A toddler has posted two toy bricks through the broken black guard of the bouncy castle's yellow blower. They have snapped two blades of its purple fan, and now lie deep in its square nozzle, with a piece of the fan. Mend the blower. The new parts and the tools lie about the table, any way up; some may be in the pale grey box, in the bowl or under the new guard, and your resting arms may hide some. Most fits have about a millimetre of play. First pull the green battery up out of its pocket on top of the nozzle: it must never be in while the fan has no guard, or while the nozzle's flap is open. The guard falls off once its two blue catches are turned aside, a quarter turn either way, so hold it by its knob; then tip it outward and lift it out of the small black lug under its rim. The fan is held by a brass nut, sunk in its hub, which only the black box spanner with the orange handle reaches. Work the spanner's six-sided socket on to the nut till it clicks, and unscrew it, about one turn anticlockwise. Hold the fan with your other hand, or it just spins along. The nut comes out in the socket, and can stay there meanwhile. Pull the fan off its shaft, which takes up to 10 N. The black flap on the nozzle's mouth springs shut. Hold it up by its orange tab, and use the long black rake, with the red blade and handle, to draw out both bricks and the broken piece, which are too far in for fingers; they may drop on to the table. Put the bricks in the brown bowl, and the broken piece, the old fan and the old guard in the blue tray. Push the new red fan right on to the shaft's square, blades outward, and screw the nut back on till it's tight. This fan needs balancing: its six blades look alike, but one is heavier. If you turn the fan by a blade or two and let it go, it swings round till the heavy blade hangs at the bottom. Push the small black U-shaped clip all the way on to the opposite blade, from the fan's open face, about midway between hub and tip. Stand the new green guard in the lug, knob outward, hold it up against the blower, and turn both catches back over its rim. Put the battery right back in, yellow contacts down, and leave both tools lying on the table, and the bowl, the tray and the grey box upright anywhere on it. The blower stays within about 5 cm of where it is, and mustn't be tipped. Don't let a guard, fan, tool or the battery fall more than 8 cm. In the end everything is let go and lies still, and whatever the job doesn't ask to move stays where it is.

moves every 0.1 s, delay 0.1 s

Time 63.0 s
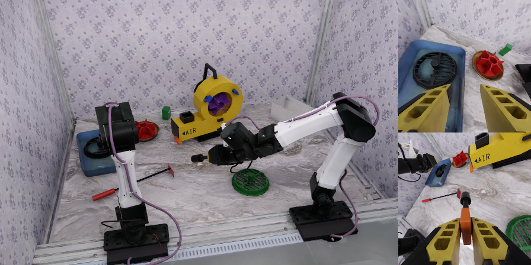C536 R508697490440556557580541544013 L421709536491557582591471530042

R504460514500515532490 L544480494510499481495
R505460514500515532490 L543477495512498481495
R505460514500514532490 L542475496512498482500
R506460514500514532490 L542474496513497482494
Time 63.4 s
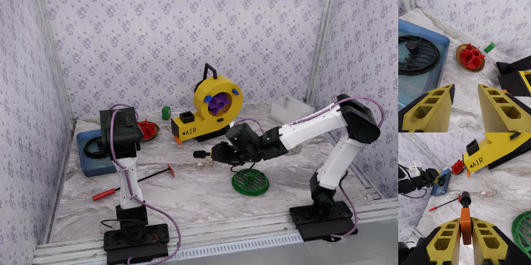C536 R510696492439551561578553534013 L434708534500555583585456529038

R507460513500514533490 L540473497513497482494
R508460512500514532490 L537474497513496483500
R510461512500513533490 L536473497513495483495
R511461512499513534490 L535472497513494482495
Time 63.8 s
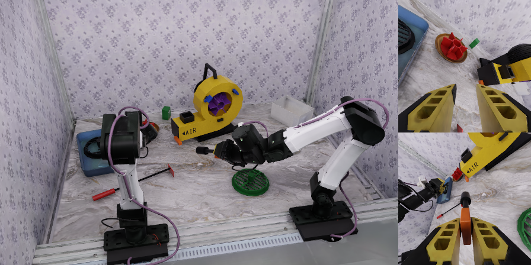C536 R513695494438544564572566524013 L450705532511549586576440525031

R512462512499512533490 L533472497513493483500
R513462511499511533490 L532472497514492482495
R513462511499511534490 L532472497514492482495
R514463510499511533490 L531471497514492482500
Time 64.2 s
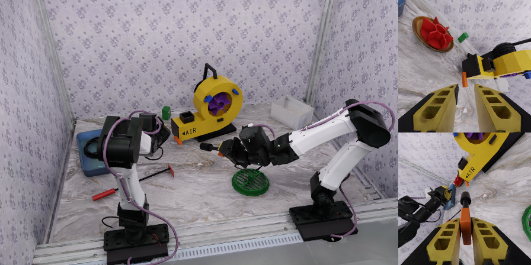C536 R518694496437537568560579513013 L466703529519542589564426521023

R514463510499511534490 L530469497514492481500
R515462510499511534490 L531469498514492480500
R515463510500511533490 L528472498513492480500
R517462511499511534490 L529475503512492479500
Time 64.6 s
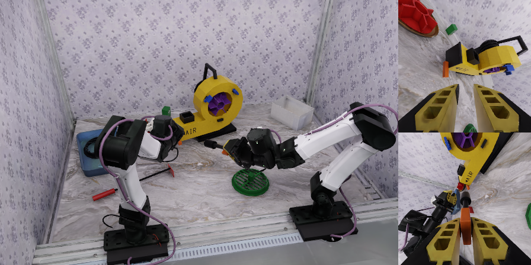C536 R521693497436531571547588504013 L480698528524531592551415515023

R518463512499511535490 L529481507510492478500
R517464511499511533490 L524483508509493480500
R518464511499511534490 L524478517509494478500
R519464511499511535490 L526471527511495476500
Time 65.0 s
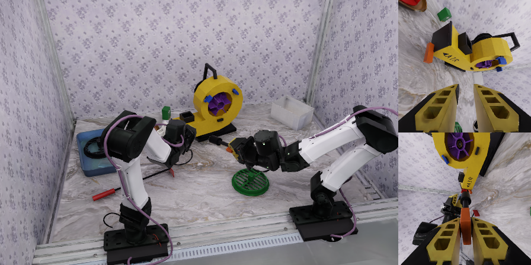C536 R525692499438524574531595495013 L491700528527527592537409516023

R519465511499510533490 L524469529511496477500
R520465512499510533490 L525472530510498477500
R520465512499510534490 L525473532509499477500
R520467511500510533490 L525476532508500478500
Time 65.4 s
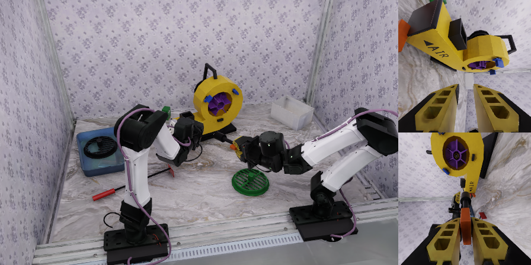C536 R530692502441518578513598487013 L500699537530519594520403513023

R521469513500510533490 L524476534508501481500
R522469516500510534490 L521477536509500484500
R521470516500509532490 L519478535509501487500
R520476523500508530490 L513480523508501490500
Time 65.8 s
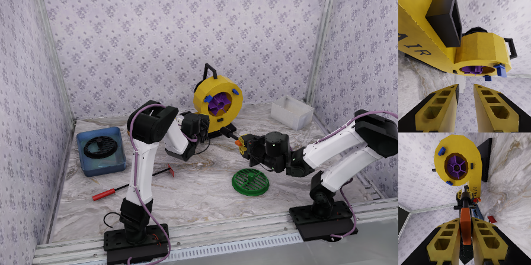C536 R535691507446512584494598482013 L507698549531511594507401510023

R517482529501505529490 L507482510506501493500
R515484529502504526490 L502482503505500495500
R508482529505500523490 L502483503505500496500
R500475528508497521490 L502483503505500496500
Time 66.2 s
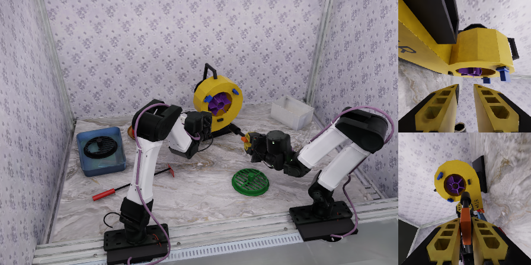C536 R541698519454514588482595475013 L508697550532510594504401509023

R498473529510496519490 L502483503505500496500
R494465523513495518490 L502483503505500496500
R486452520515495519490 L502483503505500496500
R482446517517496519490 L502483503505500496500
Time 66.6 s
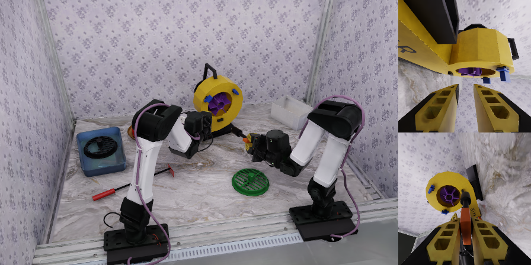C536 R543705528455518587480593470013 L508697550532510594504400509023

R483447516516497517490 L501484503505500497500
R487453514515499515490 L501488502504500498500
R492456511514500513490 L500493500503500499500
R493458510513500513490 L500496500
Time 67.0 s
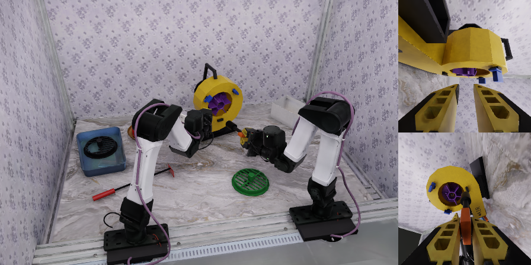C536 R539702532453514587476593472013 L508694551532506595501400506023

R494458509513500512490 L500497500
R494459510513500512490
R494459509513500512490
R495460508513500512490
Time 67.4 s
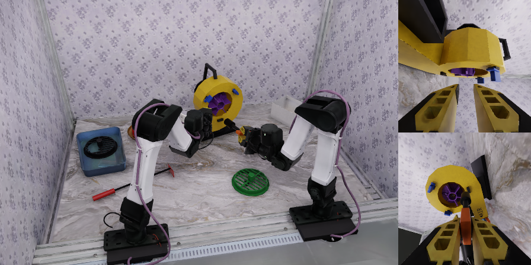C536 R537702535453513587476593473013 L508693551532505595501400505023

R496459505513500512490
R497459503513500512490
R498459502513500512490
R498459502513500512490
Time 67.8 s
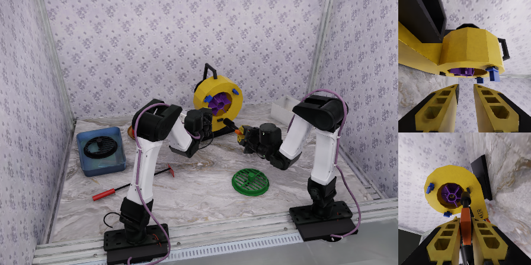C536 R537702536453513587476593473013 L508693551532504595500400504023

R498459502513500512490
R498459502513500512490
R498459502513500512490
R498461501512500511490
R499463501511500510490
R499464501511500510490
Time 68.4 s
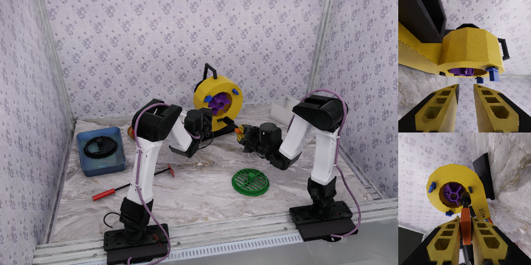C536 R537701536453511587474593474013 L508693551532504595500400504023

R499464501511500510490
R499464501511500510490
R499464501511500510490
R499464501511500510490
R499466501511500510490
R500469500510500509490
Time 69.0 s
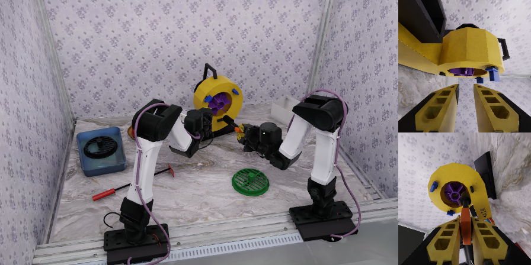C536 R536699536452508588472593477013 L508693551532504595501400504023

R500474500508500507490
R500479500506500505490
R501481500506500505490
R501481499506500505490
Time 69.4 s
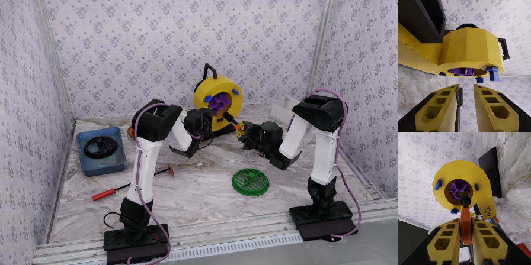C536 R536697536452505588470593479013 L508693551532504595501400504023

R501481499506500505490
R500482499506500505490
R500482499505500505490
R500482499505500505490
R500483499505500504490
R500483499505500504490
R500483499505500504490 L503501505500501500500
R500483499505500504490 L505501510
R500483499505500504490 L505500509
R500483499505500504490 L505498510500502499500
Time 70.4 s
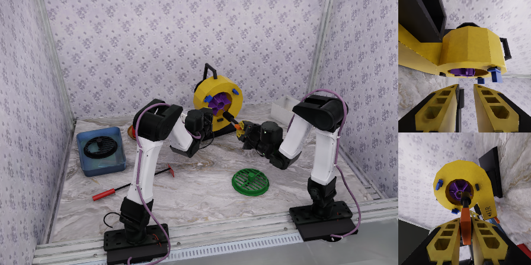C536 R536696536452504588469593479013 L510693553532504595501400504023

R500486499505500504490 L504499509
R500490499503500503490 L505501511
R500496499 L502503508
L501505508
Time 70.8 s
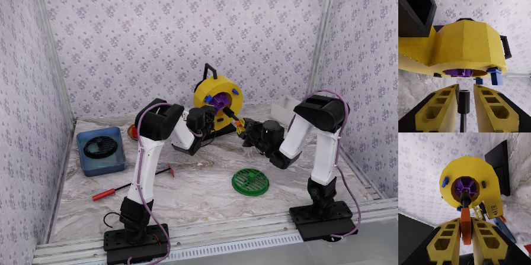C536 R536692536452499588466592483013 L512692555534502594500400502023

L501505509498501501500
L502505511
L502506511
L500507508497501501500
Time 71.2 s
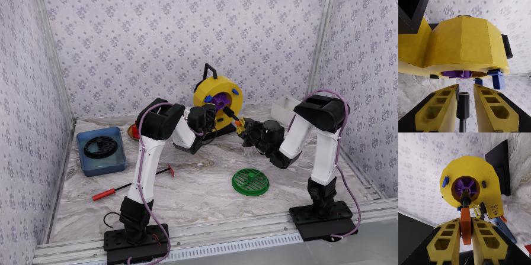C536 R536692536452499588466592483013 L513692557534501594499400502023

L499504506
L498503504
L498503504
L498503504
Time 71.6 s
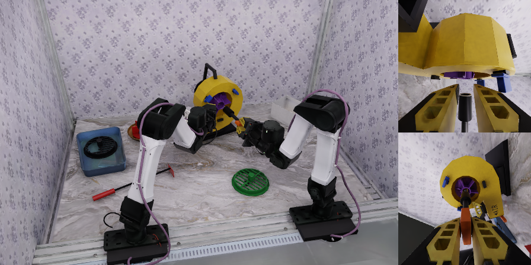C536 R536692536452498588465592483013 L513692558535502594500400502023

L498503504
L498503504
L498503504
L498503503
L498502502
L499502500
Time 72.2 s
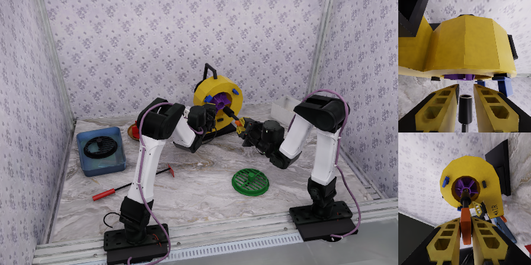C536 R536692536452498588465592483013 L512693558535503594500400503023

L500502500
L500502500
L500502500
L500502500
L500502499
L500502500
hold
L500502499
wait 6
L501501503
L502501507501500500500
L503500510
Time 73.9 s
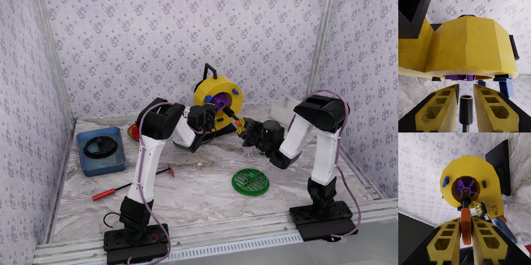C536 R536692536452498588465592483013 L513693559535503594500400503023

L503500511501499499500
L503499509
L503499509501499499500
L502500509
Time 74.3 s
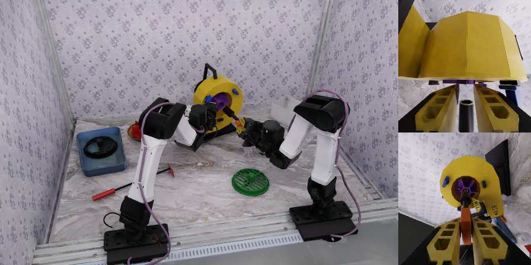C536 R536692536452498588465592483013 L514693562535502594500400502023

L501501509501499499500
L500500506
L500500504
L499499502
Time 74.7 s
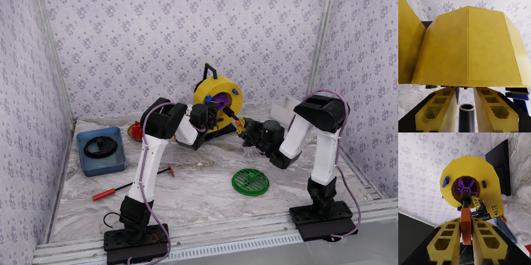C536 R536692536452498588465592483013 L514693563535502594500400502023

L499499502
L499499502
L499499502
L499499502
L499499502
L499499502
L499499502
L499499502
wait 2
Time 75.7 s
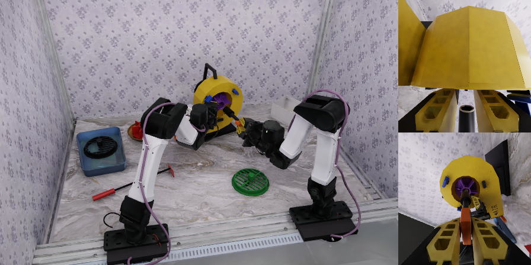C536 R536692536452499588466592483013 L514693564535502594500400502023

hold
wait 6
L500498500501500499477
L500498500501500500477
L500499500501500500493
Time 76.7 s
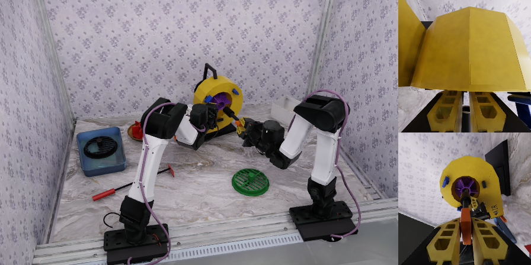C536 R536692536452499588466592483013 L514693564535501594499400501004

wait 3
R498500503
R497500505
R495500507
R493500508
R491500511
R491500512
R492501511
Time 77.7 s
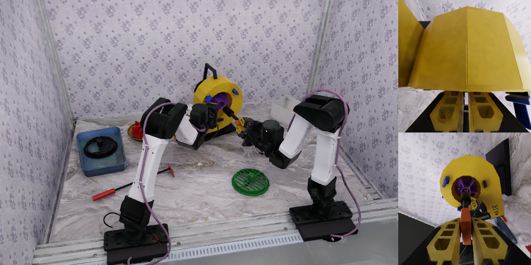C536 R535692537452498588465592483013 L514693564535501594499400501004

R494502508
R495503508
R495503507
R495503507
R495502507
R495502507
R495502507
R495502507
R495502507
R495502507
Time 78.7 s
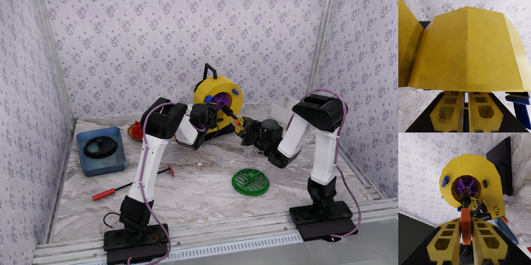C536 R535692538452498588465592483013 L514693564535501594499400501004

R496502506
R499502504
R500503502
R500503502
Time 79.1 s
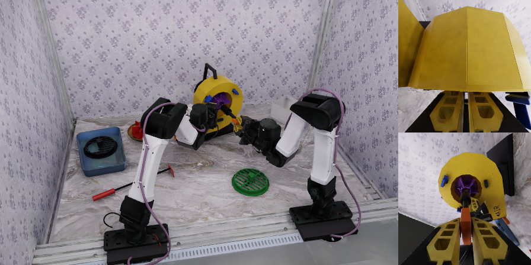C536 R534692539453498588465592484013 L514693564535501594499400501004

R500502501
R500502501
R500502501
R500502501
R500502501
R500502501
R500502501
R500502501
R499502501
R499502501
R499502500
R499503500
R499503499
R498503502500500499490
R496503505
R496503505
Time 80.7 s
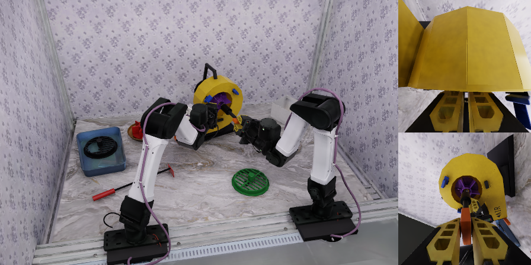C536 R534692540453498588465592484013 L514693564535501594499400501004

R497500505
R497499505501501500490
R497500504
R498501502
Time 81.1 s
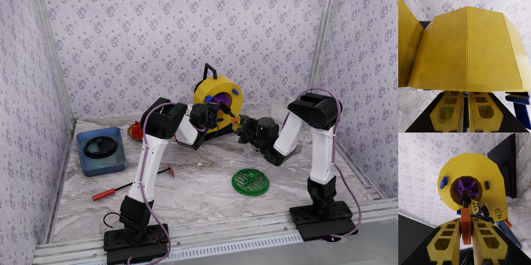C536 R533692542453498588465592484013 L514693564535501594499400501004

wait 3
R498499499
R495498499501499500490
R495498499
R496498499
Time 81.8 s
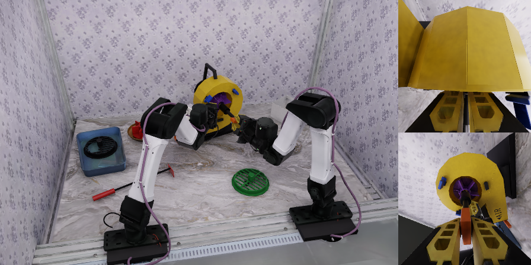C536 R532692542453498588465592484013 L514693564535501594499400501004

R498499499
R498500498
R497500498
R497500498
R497499498
R498499499
R498499498
R497499498
R497499498
R498499498
R498499498
R497499498
R498499498
R498499499
R498499498
R497499498
R497499498
R497499498
R498499498
R498499498
R498499498
R497499498
R497499498
R496499498
R495499498
R496499498
R497499498
R497499498
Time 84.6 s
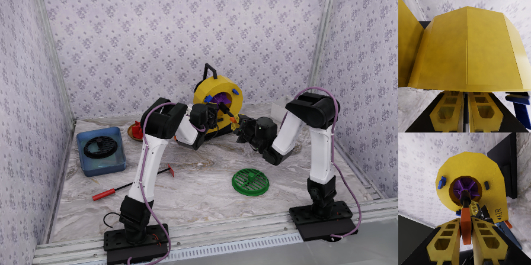C536 R532692542453498588465592484013 L514693564535501594499400501004

R497499498
R497499498
R497499498
R497499498
R497499498
R497499498
R497499498
R498499499
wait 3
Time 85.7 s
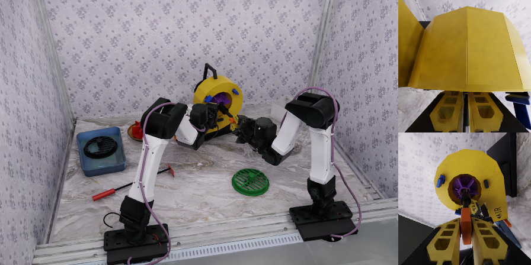C536 R531692542452498588465592484013 L514693564535501594499400501004

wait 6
R502499501
R503499502
R503500502
hold
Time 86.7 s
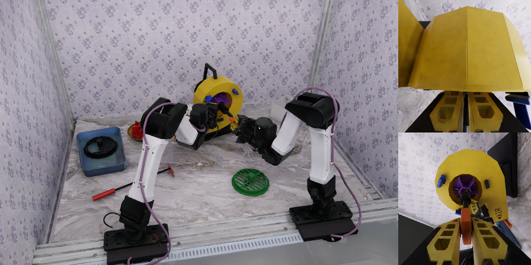C536 R531692542453497588465592484013 L514693564535501594499400501004

hold
hold
hold
R502501501499501500490
R503502502
R503502502
R502502502
R502502502
R502502502
R502502502
R502502502
R502501502
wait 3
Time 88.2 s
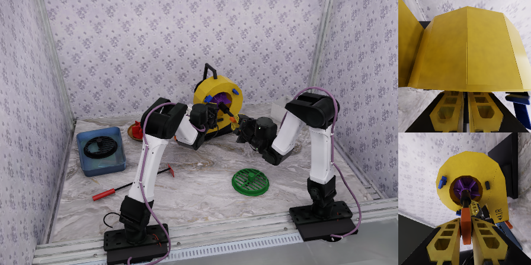C536 R532692543453497588465592485012 L514693564535501594499400501004

hold
R499501501
R498502502
R498502503
R498504504
R498504505
R497505506
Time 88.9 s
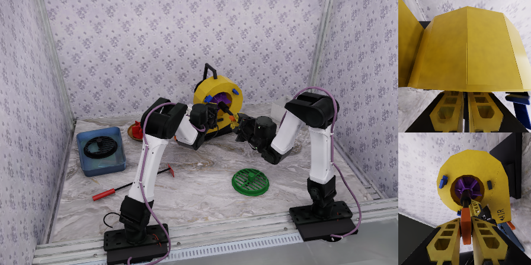C536 R531691543454496588464592485012 L514693564535501594499400501004

R500500500500500500490
hold
R500500499
R501500499
R502500498
R502500497
R503501496
R503500495
R503500495
R505501491
R506500488
R507501486
R507499485
R508495485500499501490
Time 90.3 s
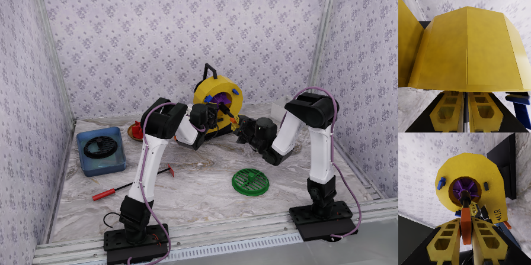C536 R532694542454499589466593484012 L514693564535501594499400501004

R508493484
R508492484500498501490
R506496485
R504498487
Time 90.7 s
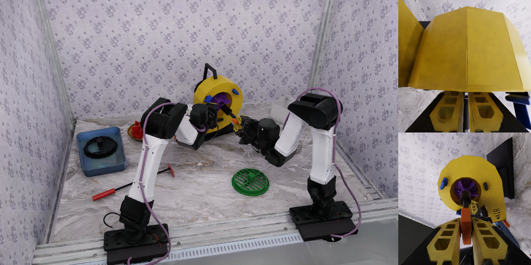C536 R535692540454497589465592485012 L514693564535501594499400501004

R502501490
R502503490
R502504490
R502503491
R501503491
R501503491
R501503491
R501503491
R501503491
R501503491
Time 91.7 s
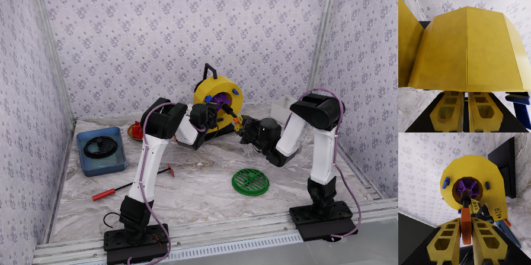C536 R535691540454497589465592485012 L514693564535501594499400501004

R501502492
R501501495
R501502498
R500502499
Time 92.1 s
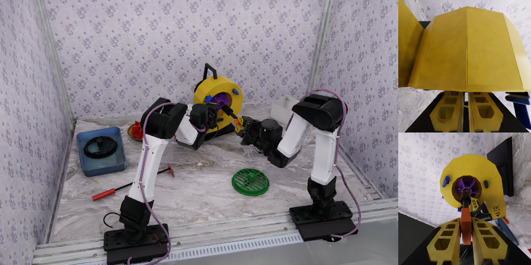C536 R535691538453497588465592484012 L514693564535501594499400501004

R500503499
R500503499
R500502499
R500502499
R500502499
R500502499
R500502499
R500502499
R500502499
R500502499
R499502500
R497502502
R495501504
R494501506
R494501506
R494500506
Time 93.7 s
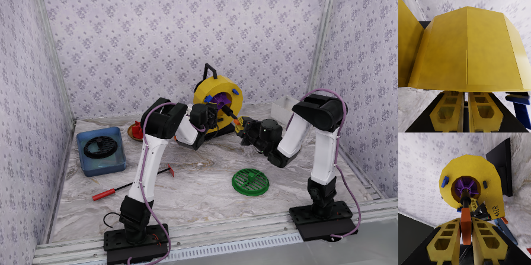C536 R535692538453499588466592483012 L514693564535501594499400501004

R494500506
R494500505
R494500505
R494500505
R494500505
R494500506
R495501505
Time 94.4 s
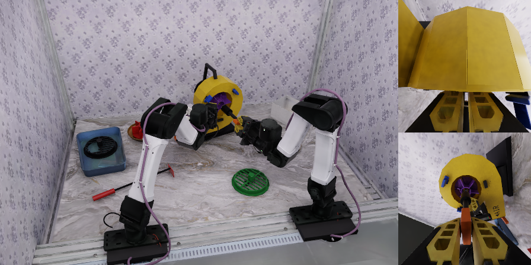C536 R534691538453498588465592483012 L514693564535501594499400501004

R498503503
R499503502
R499503502
R499503502
R499503502
R499503502
R499503502
R499502501
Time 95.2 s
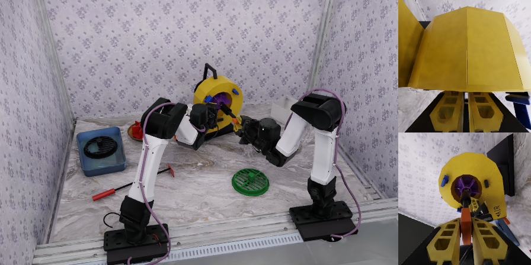C536 R534692539453498588465592483012 L514693564535501594499400501004

hold
hold
hold
R498500503
R497500505
